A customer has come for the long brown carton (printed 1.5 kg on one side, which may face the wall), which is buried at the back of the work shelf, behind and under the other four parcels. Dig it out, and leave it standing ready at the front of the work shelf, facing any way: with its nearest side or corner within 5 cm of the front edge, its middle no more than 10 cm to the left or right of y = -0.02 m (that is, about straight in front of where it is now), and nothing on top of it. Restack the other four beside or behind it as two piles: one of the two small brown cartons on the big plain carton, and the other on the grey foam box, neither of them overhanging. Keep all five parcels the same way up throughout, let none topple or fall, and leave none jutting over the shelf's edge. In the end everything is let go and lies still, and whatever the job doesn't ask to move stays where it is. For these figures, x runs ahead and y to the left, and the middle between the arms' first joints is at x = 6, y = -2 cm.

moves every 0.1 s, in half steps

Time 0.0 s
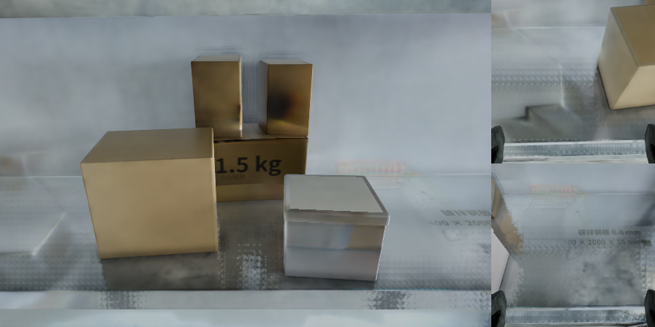C523 R592532338504553585600498496098 L416533341504553585600498497098

R486500505506496500500 L530508502504508500500
R473500512514490501500 L558514501508518499500
R475500512514492501500 L554514502508516499500
R477492512516494501500 L550510502510510497500
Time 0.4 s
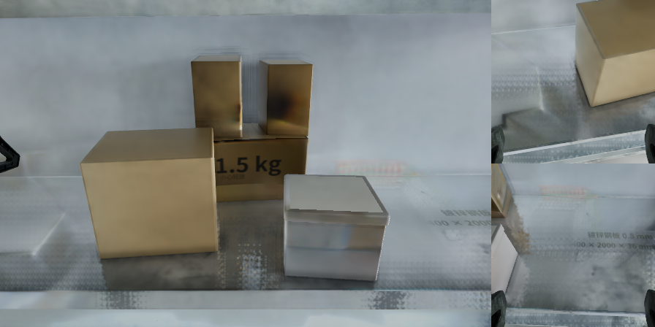C523 R588534339499551586600498502098 L425536341514551585599498484098

R479486514518494499500 L549510508512508497500
R473488516520492500500 L569518511514514497500
R483488511516496501500 L539506511512502497500
R485486511518498501500 L529502516514494495500
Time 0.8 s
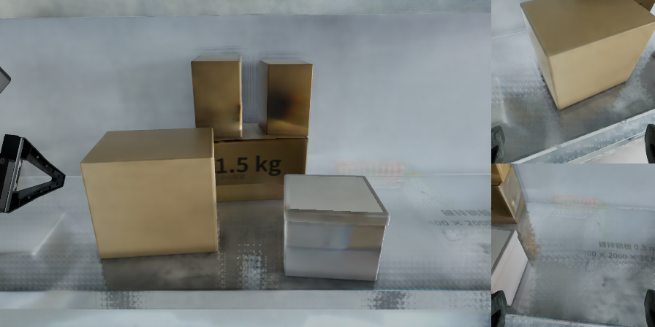C523 R584534341494545589600498507098 L438540340529549582595498467098

R483484513518498501500 L530502522515492493500
R475488514520494502500 L558510517517504493500
R485484511518498501500 L535502517515496493500
R489484513518500503500 L532498522517492491500
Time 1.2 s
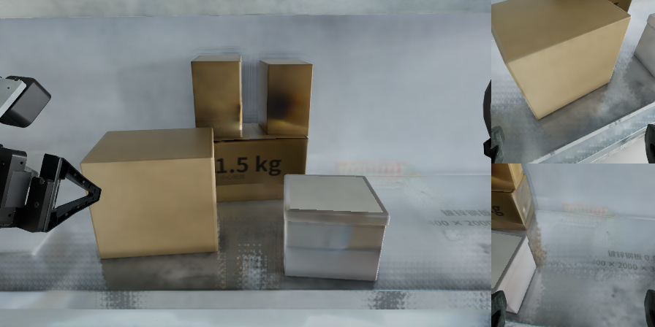C523 R580535343490540591599499512098 L448544340537546581591499458098

R483482513520498502500 L540498523519494488500
R475484516522494502500 L564508517519504488500
R485482511518498503500 L545502516515500489500
R489478513520498502500 L546498520515498487500
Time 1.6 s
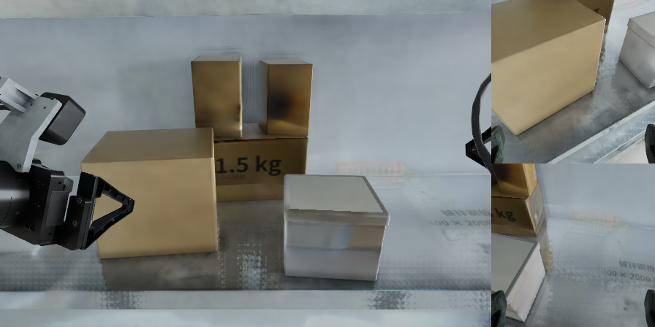C523 R576535345484535593599499517098 L457547340544541580588499453098

R487478513522498504500 L556502522515500487500
R475482514522494504500 L576514516515508489500
R481480510520496504500 L557510513511506489500
R485476511520498504500 L555504516513504487500
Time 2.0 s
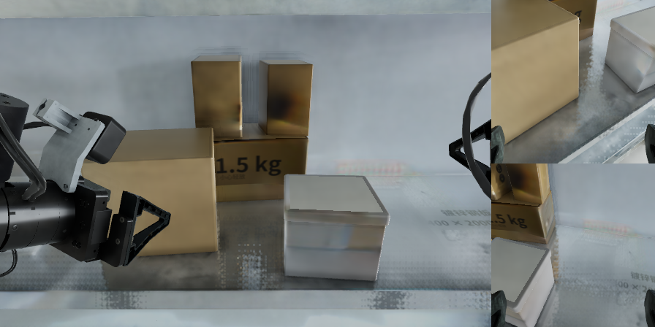C523 R571536346479529593597499522098 L467552341549537579585500447098

R487476513522498504500 L563500515517506483500
R479478516525496506500 L579510512517510485500
R483478511520496504500 L561508509513508487500
R483474511523498506500 L561502511513506485500
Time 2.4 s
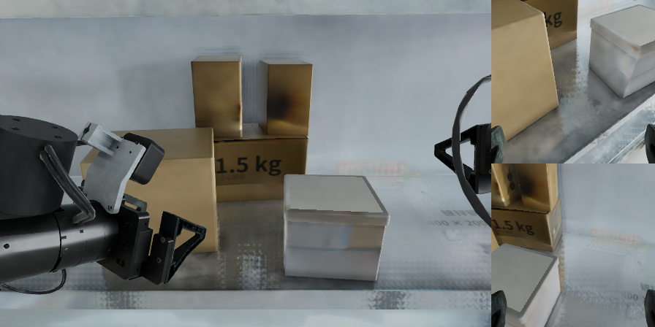C523 R568536348475523594596499526098 L477558342554534577582500442098

R483472511523498506500 L567496511517508483500
R475476512525494508500 L581508508517512483500
R487476509521498506500 L561504507515508487500
R489472509521498508500 L561502507515508485500
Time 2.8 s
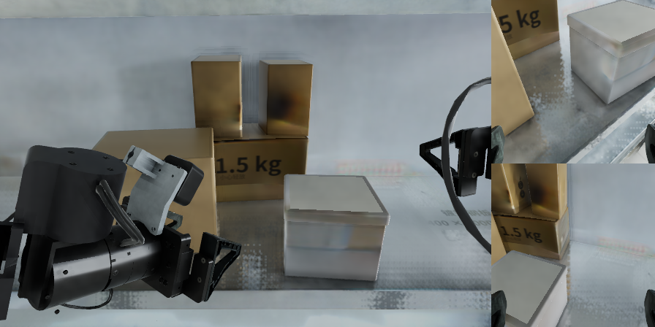C523 R564537350470518594595499530098 L487564343559532574578500438098

R487468507523496508500 L563492505517508481500
R481474508521494508500 L567492507517510481500
R482476505519496509500 L559498505515508483500
R490474503517498507500 L536488503513506485500
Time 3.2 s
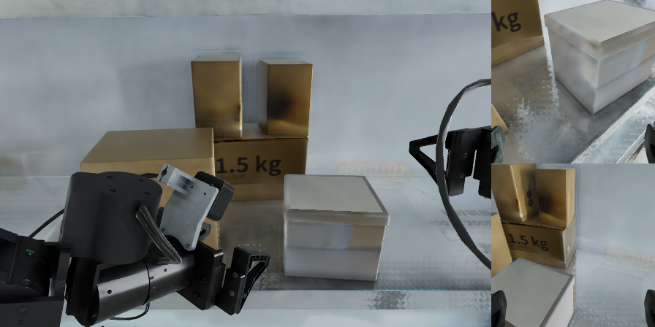C523 R561536352466511594594499534098 L497568344563527573576500435098

R498474502515500507500 L534476499513506483500
R502476502512502505500 L532480497513506485500
R502480500508502505500 L532494497509506491500
R502484498508502503500 L526500498507506493500
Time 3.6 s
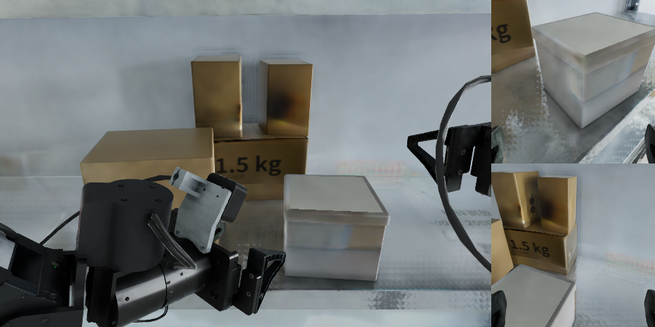C523 R561535352466508594594499534098 L501568344566522572574499433098

R502486498506502504500 L522496498507506493500
R502488498506502504500 L522494498507506491500
R502492498 L522496496507506493500
R500496500 L522498496506506496500
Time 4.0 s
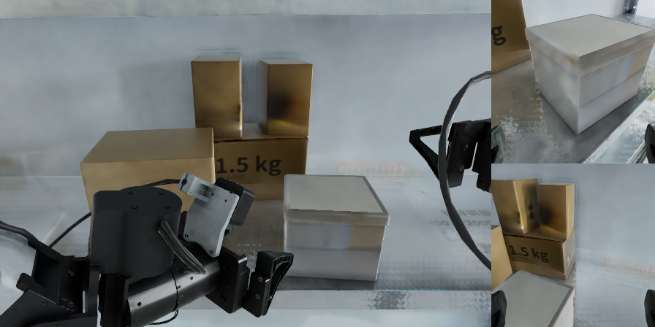C523 R561533352467505594594499533098 L504569345566519572574499432098

L518494495506506496500
L512492495506504496500
L510490495504504496500
L508490495504504496500
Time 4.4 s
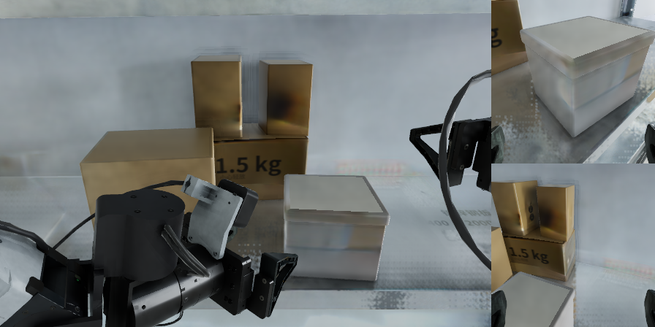C523 R561533352467504594594500533098 L505569345567518572573498432098

L506494496
L506494496
L506496496
L504500498
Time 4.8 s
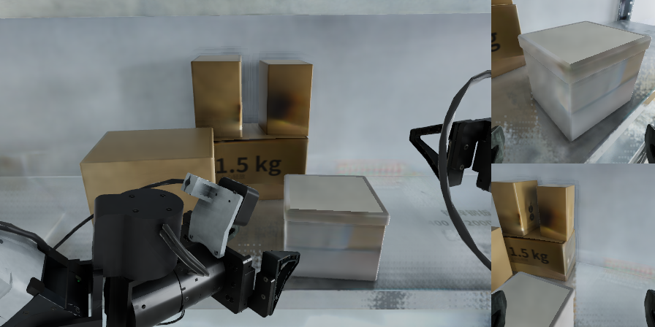C523 R561533352467504594594500533098 L505568345568516571572498431098

hold
hold
hold
hold
L513514517504502498500
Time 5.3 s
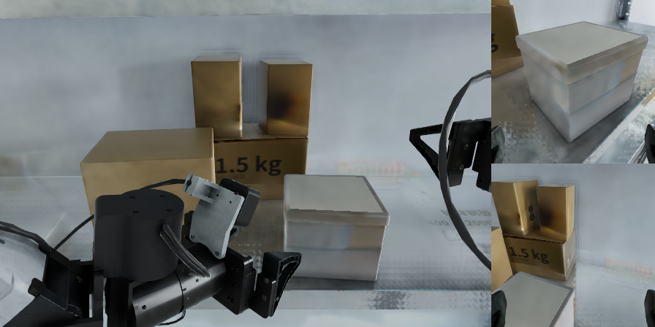C523 R561533352467504594594500533098 L506568344569516571572498430098

L531526534507504493500
L546538547511506491500
L553524558515506483500
L559486558518508472500
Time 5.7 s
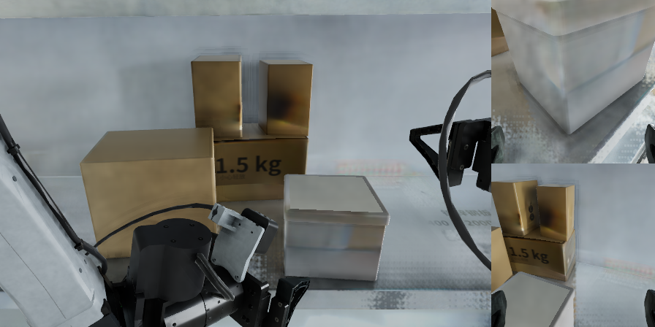C523 R561533352467504594594500533098 L510581349570520569570502429098

L563462555520508468500
L554450546516506473500
L545454541513504481500
L545466541507502487500
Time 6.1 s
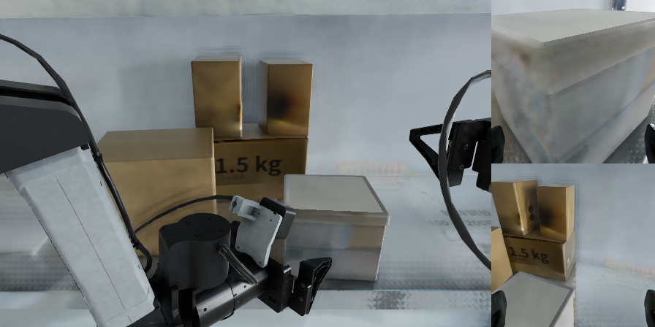C523 R561533352467504594594500533098 L520578357574506567568499426098

L550478544506500494500
L562492549
L568500551
L572506552
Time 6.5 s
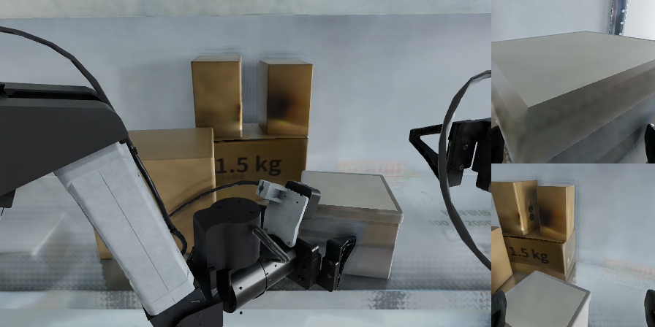C523 R561533352467505594594500533098 L529575363574501567567498426098

L573510554496498504500
L573514554496498506500
L571518557494498506500
L571518557495498508500
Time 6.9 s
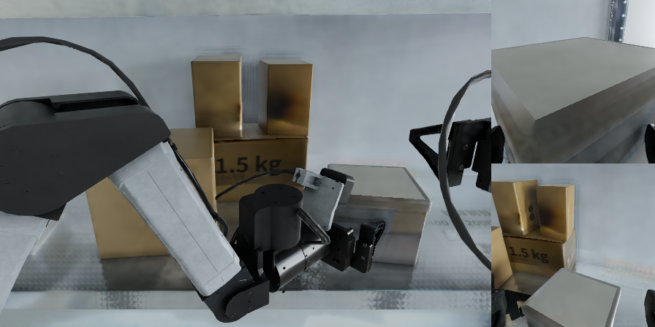C523 R561533352467505594594500533098 L544573371574499567567498426098

L569520557495498508500
L569520557495498508500
L569522557495498508500
L571522559495498508500
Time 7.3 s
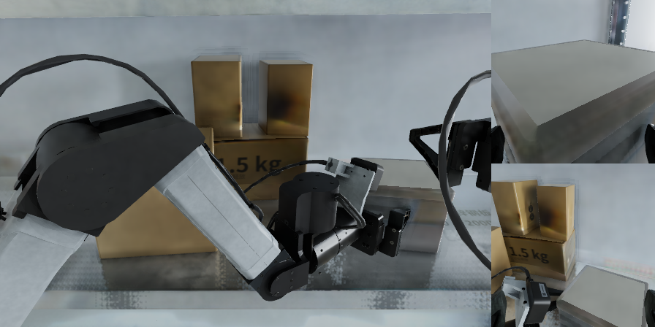C523 R561533352467505594594500533098 L556573378574499567567498426098

L571522559495498508500
L569522559495498508500
L567524559493498509500
L567524557493498511500
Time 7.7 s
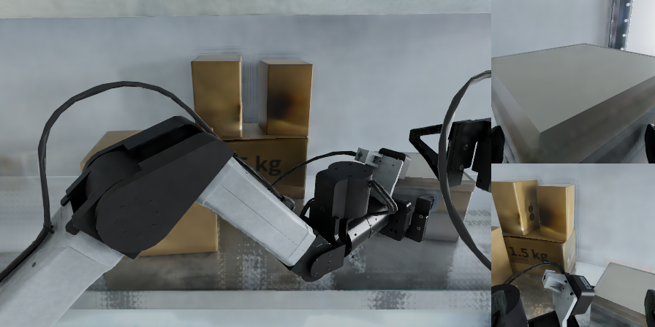C523 R561533352467505594594500533098 L567572385574498567567498426098

L565526557493498511500
L539530539493498511500
L512532521493498511500
L473530492493498511500
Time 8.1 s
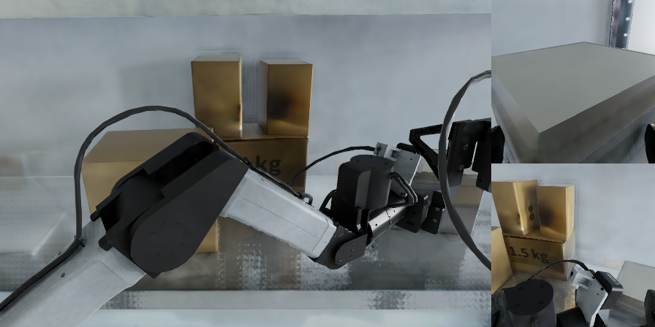C523 R561533352467505594594500533098 L576573389574500567567498426098

L450520472495498508500
L445506466496498506500
L443448462502496494500
L441408461507496485500
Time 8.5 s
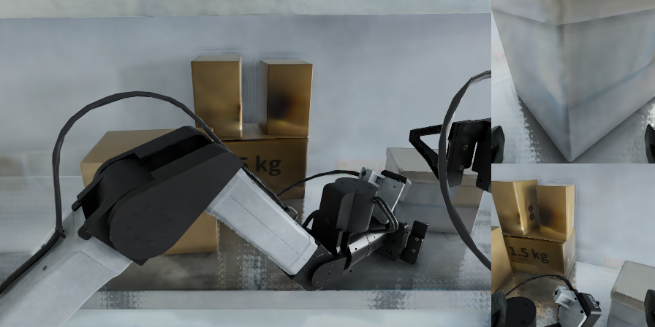C523 R561533352467505594594500533098 L568584385574511567567500426098

L438410457507496485500
L436414457507492485500
L431420461507490487500
L423426462505488490500
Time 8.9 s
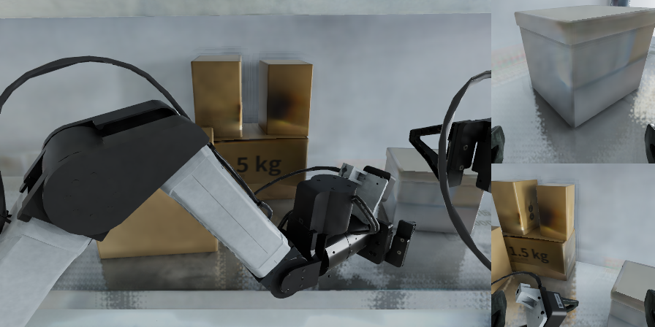C523 R561533352467505594594500533098 L557578377573510567567500426098

L444434478505488490500
L444430480505488488500
L438434477503486490500
L419442468502484494500
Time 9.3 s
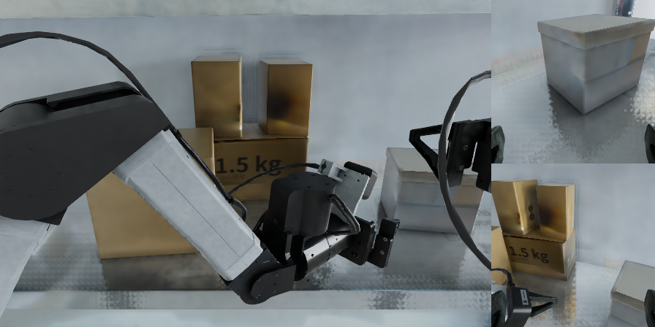C523 R561533352467505594594500533098 L546574371570509570571501429098

L438440477501486492500
L438436479503486490500
L432444477501486490500
L415452469500484494500
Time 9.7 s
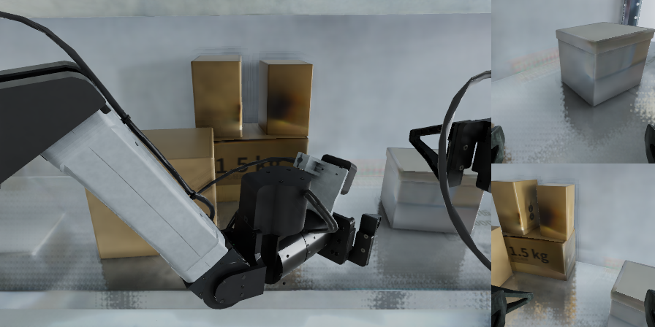C523 R561533352467505594594500533098 L538569366568508573573501432098

L434452477499486492500
L434448479499486492500
L430456479500486494500
L414466473496484496500
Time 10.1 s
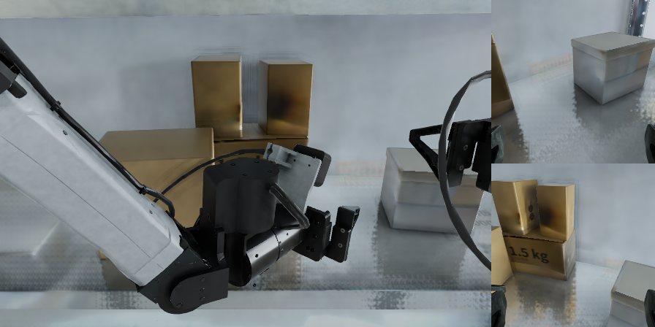C523 R561533352467505594594500533098 L526562361564506576577501436098

L432472481496486496500
R480506496498496500500 L432470483496486496500
R461514493498490498500 L426476484496486498500
R447520492496488498500 L410480479494484502500
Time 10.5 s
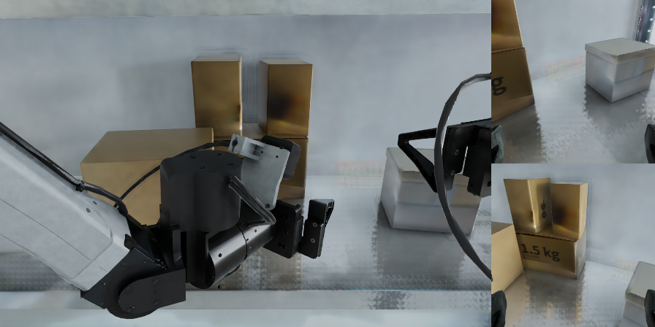C523 R557534351462505592592500538098 L518558358561505579579500439098

R470518500 L429480486496486500500
R466518503500500500500 L429478490496486500500
R456518503500498500500 L425488490494488502500
R438520501502492502500 L411490487492486505500
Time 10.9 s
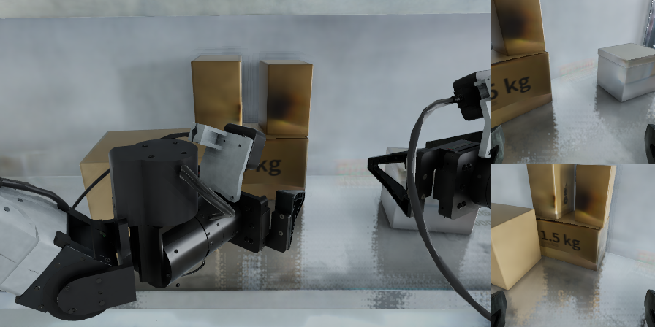C523 R545541349453511587588498548098 L505552354558504582582500442098

R456506505 L427488492494488502500
R459504511504500506500 L425488496494486502500
R453500512505500508500 L420498500492486505500
R437506511505494510500 L404500502493484507500
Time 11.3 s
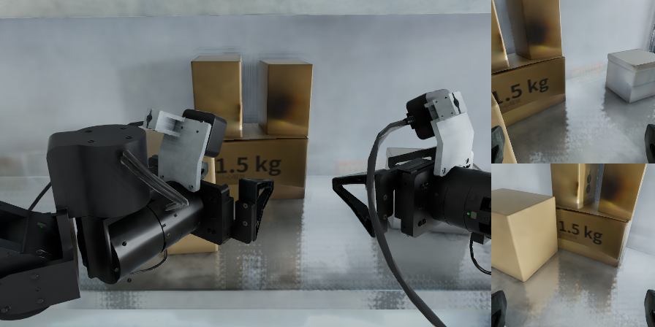C523 R535546349447515583584497554098 L495547352555503584584499445098

R453502510505496510500 L420498502494486504500
R455500514507498511500 L424498504494488504500
R447494516507496513500 L424506506493488509500
R431500518507492513500 L410504505493488509500
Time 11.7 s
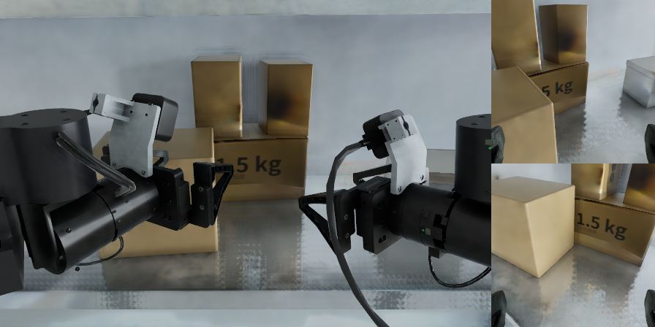C523 R525553350443518580581497559098 L482542352549501587587497451098

R447498516505496512500 L430504502493492507500
R449496518507496513500 L434506499493494509500
R445490518509496515500 L434510501491496511500
R434498523507494515500 L420508502491494511500
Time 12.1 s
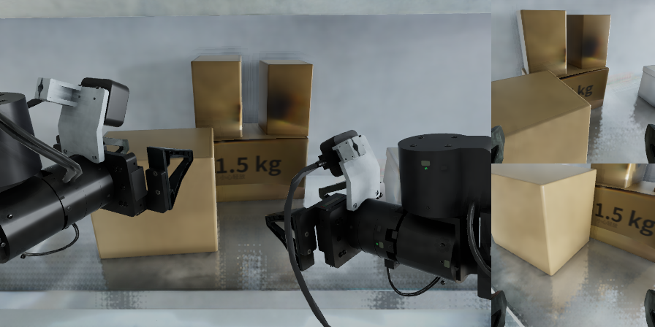C523 R515561352439522576578496563098 L470539353544501590590497456098

R447494518507494513500 L438506499491496511500
R448484524509496517500 L441494495494500506500
R442476527510494519500 L443488494494500506500
R434484527507492517500 L436486499494498506500
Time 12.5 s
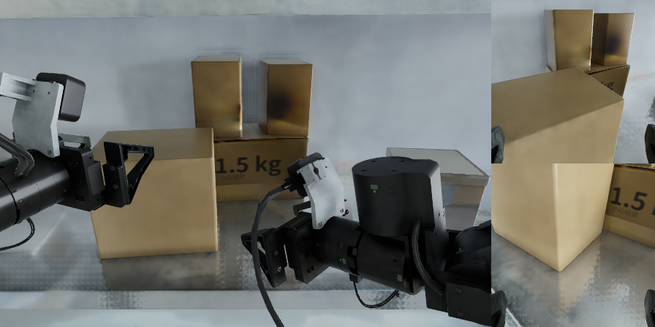C523 R508569355438525574576496565098 L458538354539502592592498461098

R438478525507492517500 L445478492
R453460518510494519500 L471482488498506502500
R459458515510494519500 L481488487496508502500
R463462515509496517500 L483488487498508502500
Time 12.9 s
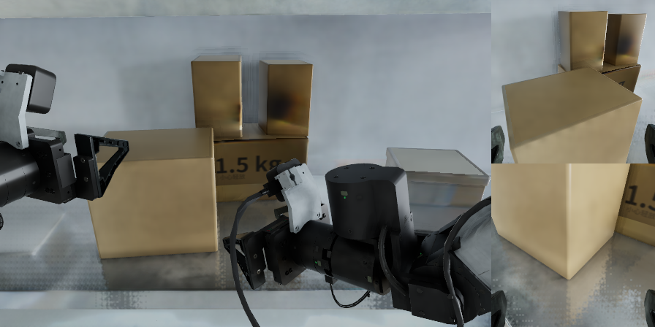C523 R502571358436523573574496567098 L451536354538504592592499462098

R463472515507496515500 L475480490
R467476513505496514500 L477476488502502498500
R471472512505496514500 L485476487
R471470512505496514500 L487478487
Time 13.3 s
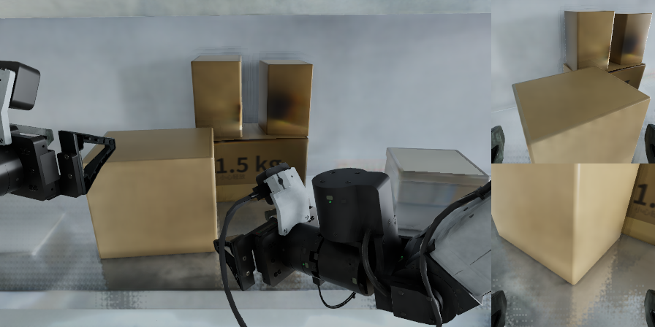C523 R498572359435523572574497568098 L448535354538504593593498462098

R471472512505496512500 L483478489
R473476510505496512500 L485478489
R475476510505496512500 L489478487502502500500
R480474506505496512500 L495478486
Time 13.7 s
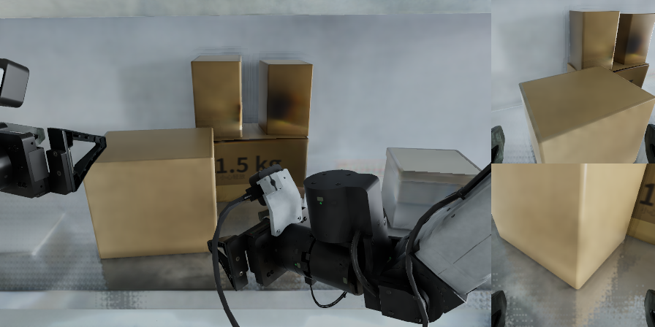C523 R496574360434523571573497568098 L445535354538505593593498462098

R482470505505498512500 L497480488
R484466505505498512500 L497480490
R486468505505498510500 L495482490
R489468507505498510500 L493482491
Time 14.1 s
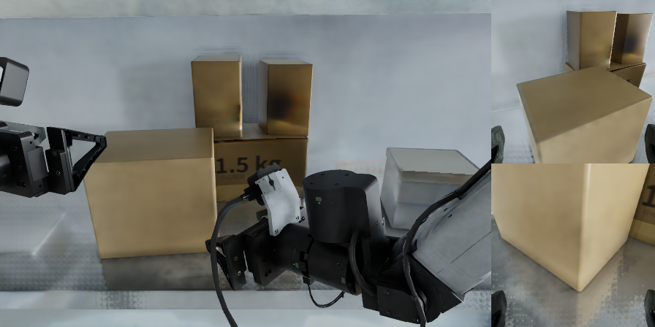C523 R496573360433522571573497569098 L446535354539505592592498462098

R488470505505498510500 L493482491
R490474505505498510500 L495484492
R494482504502500506500 L498492496
R498492502
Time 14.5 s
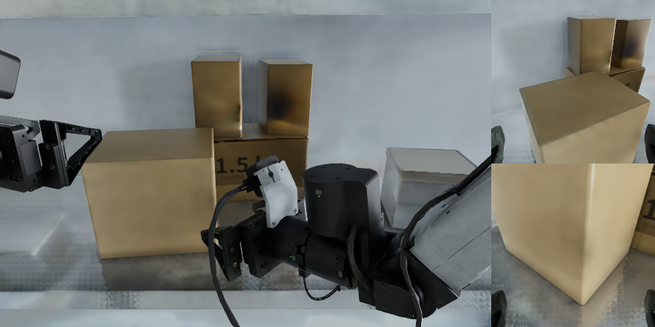C523 R494569361432518571572499569098 L445532353538503592592498462098

hold
hold
R502504500
hold
R502504500
hold
R502504500
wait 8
R483514517504500504500
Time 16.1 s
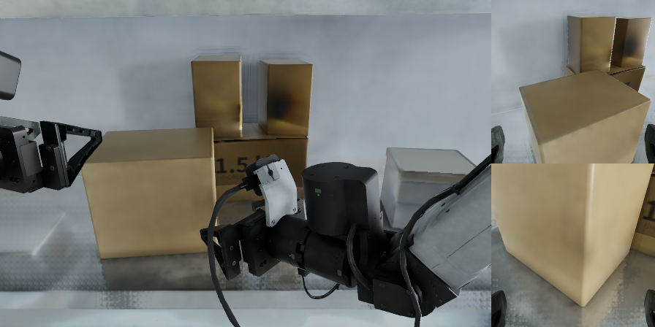C523 R494569361432518571572499569098 L445532353538504592592498462098

R467524535509500507500
R452532552513498513500
R447518560518498519500
R447488562522498522500
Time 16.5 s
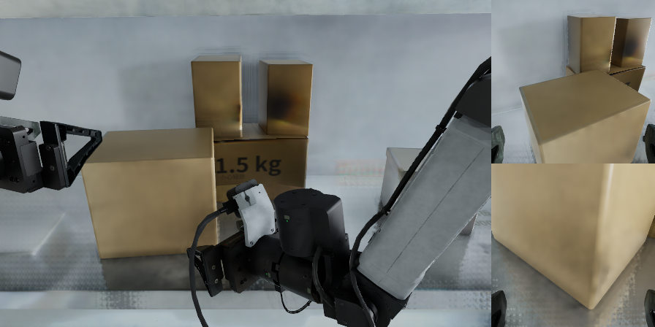C523 R486581367431519570572499570098 L445532353538504592592498462098

R449472560522500524500
R456462552520500519500
R465468543515500513500
R459476533511500507500
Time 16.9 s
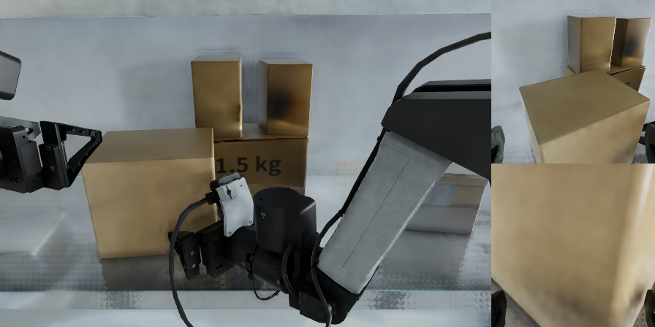C523 R479579374430508571572501570098 L445532353538504592592498462098

R448484528508500503500
R429490520506500502500
R417492513
R404494508
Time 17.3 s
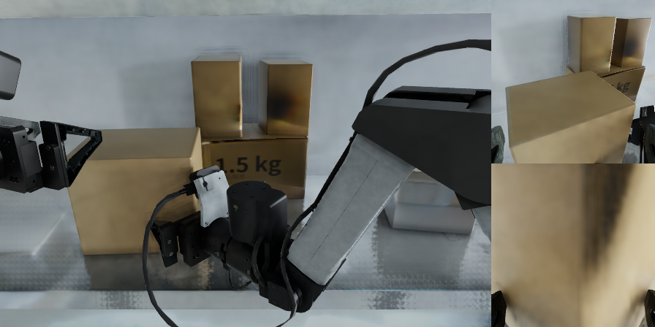C523 R469577379432506573573501569098 L445532353538504592592498462098

R402494510
R407498519
R412500527
R414502533
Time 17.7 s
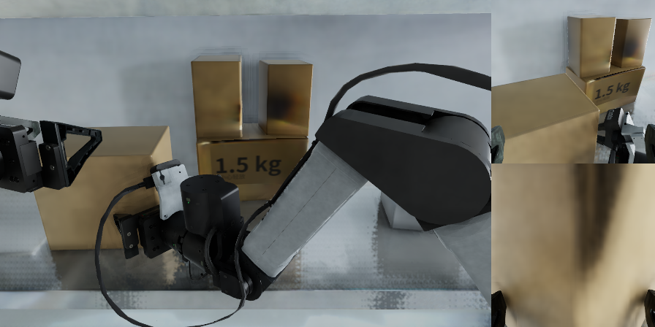C523 R454576383431504572572501569098 L445532353538504592592498462098

R419504537
R419504541502498496500
R419506541
R419506539
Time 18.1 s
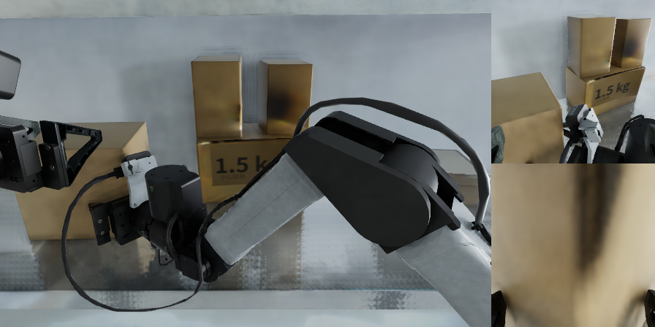C523 R441575390431503572573501569098 L445532353538504592592498462098

R419508537
R417508537
R417510537
R436512523
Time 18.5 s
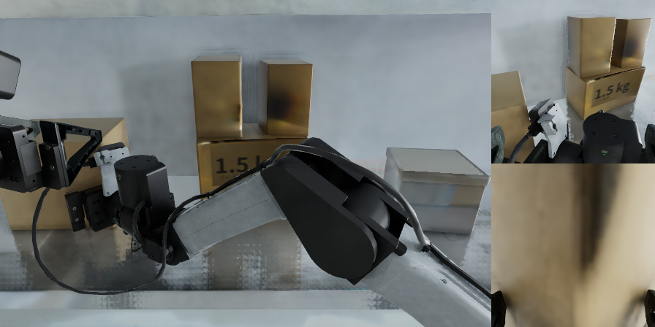C523 R429573398431502573573501569098 L445532353538504592592498462098

R457516509500498494500
R498518476498498494500
R526514452500498494500
R532512447
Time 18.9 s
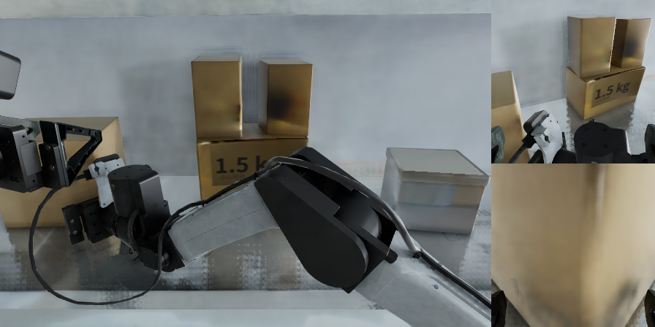C523 R429582395431510572572499569098 L445532353538504592592498462098

R542460447506500506500
R550416450511502513500
R558416451511504513500
R567408465513512515500
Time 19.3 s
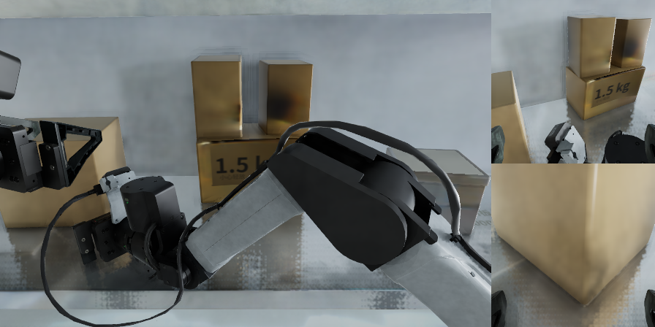C523 R437582386431513571572499570098 L445532353538504592592498462098

R574406476513518515500
R585410483513524513500
R563422491511520513500
R566422497511522513500
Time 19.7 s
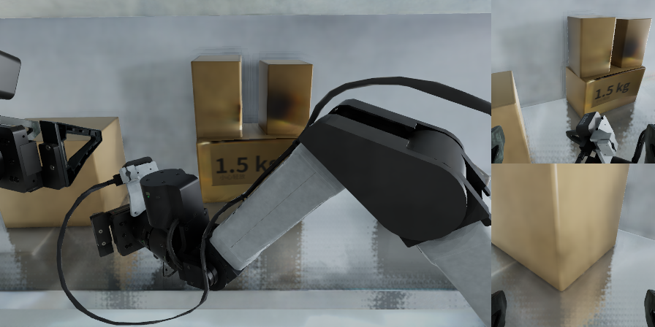C523 R448575383437510577577499564098 L445532353538504592592498462098

R572426500511526511500
R590432497509530507500
R574432500511526509500
R576428500511526511500
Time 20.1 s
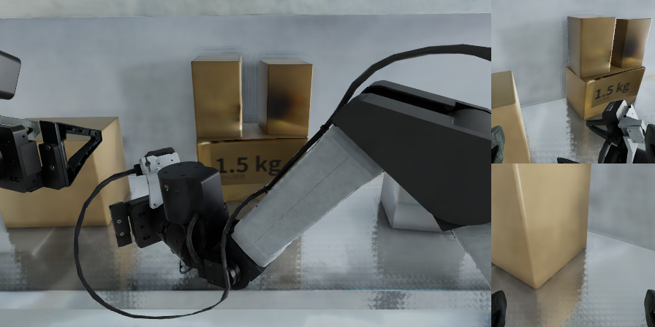C523 R458571382445509583583498556098 L445532353538504592592498462098

R580430502511528509500
R596436500509532507500
R579438504509526507500
R583438503509528507500
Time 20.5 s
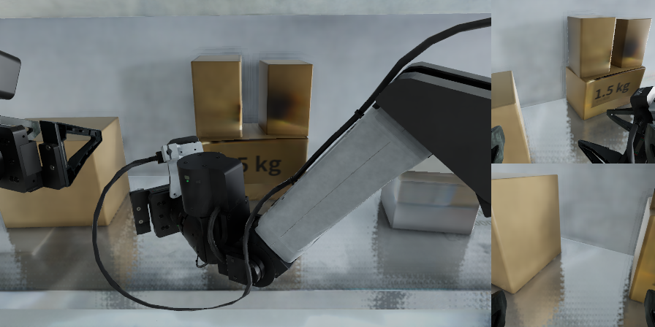C523 R469564381455506589589499545098 L445532353538504592592498462098

R587442503508530505500
R600444502506532504500
R583448503506528504500
R587448507506528504500
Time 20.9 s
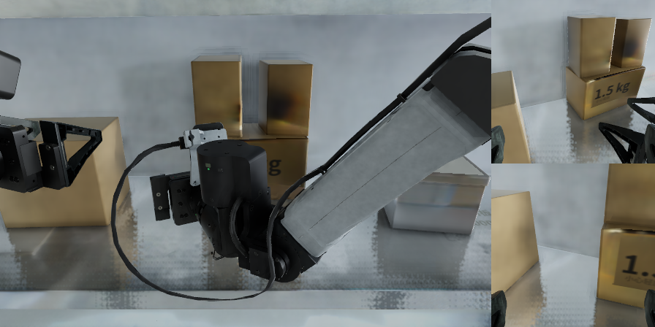C523 R480558380465503594594500535098 L445532353538504592592498462098

R595454510506530502500
R607460510504534500500
R589464509504530500500
R586464517504528500500
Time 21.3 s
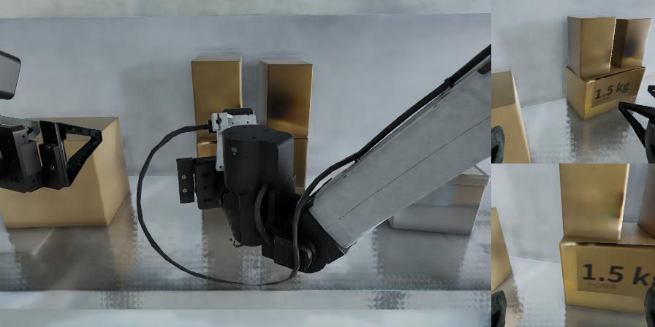C523 R491553381477501597597501523098 L445532353538504592592498462098

R590472525502528496500
R601476532502532496500
R602474542502532496500
R596474547502530496500
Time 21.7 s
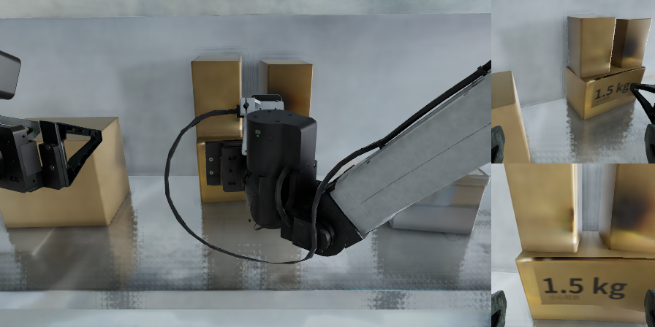C523 R502549385488500599599502512098 L445532353538504592592498462098

R586480547500526494500
R580480552500524494500
R573476554500522496500
R562470551502520498500
